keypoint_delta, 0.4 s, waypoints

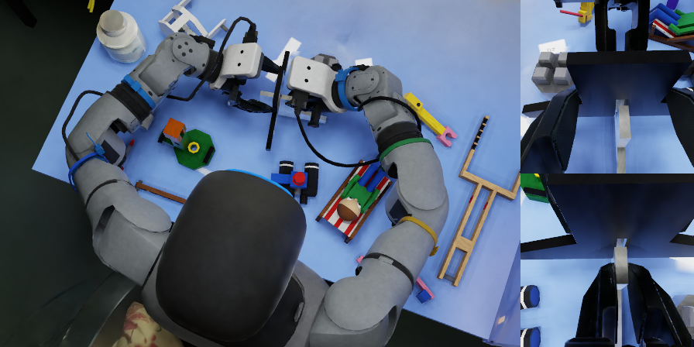R 52 927 332, -69 71 14, 19 0 98, 8. L 22 902 339, 86 48 -16, -20 1 -98, 60. Camera 1008, 0 98 22, 100 0 0

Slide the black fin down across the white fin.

R500500500502500508499500492 L501514499507500539491502460
